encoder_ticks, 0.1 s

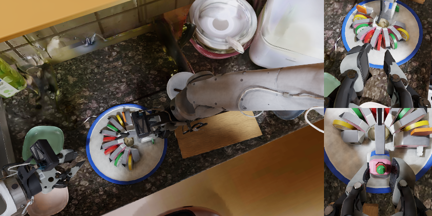R joints 28 -68 -58 -91 -4 -25 -4, 429 -30 61, 4 66 -75, 100 -6 0, 32. L joints -30 -25 58 -103 27 -29 19, 400 180 129, 26 -83 -50, -95 -30 1, 18. Camera 238 -5 812, 31 -12 -94, -35 -94 0
2367,1277,1388,1018,2000,1762,2003,32,1704,1761,2706,871,2353,1719,2259,18

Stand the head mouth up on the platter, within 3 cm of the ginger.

2364,1276,1388,1019,1999,1765,2002,0,1704,1761,2706,871,2353,1719,2259,18
